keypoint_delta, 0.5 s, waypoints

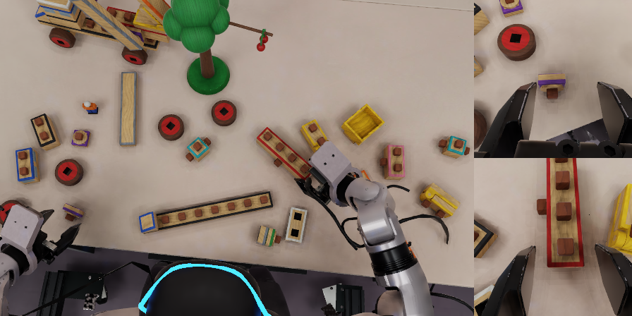R 135 877 218, -53 70 48, 68 1 73, 48. L -312 842 119, 36 66 66, 89 -3 -46, 52. Camera 917, 0 96 27, 100 0 0

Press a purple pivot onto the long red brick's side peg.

R500501499498501497505501503 L495522499491508504478506498
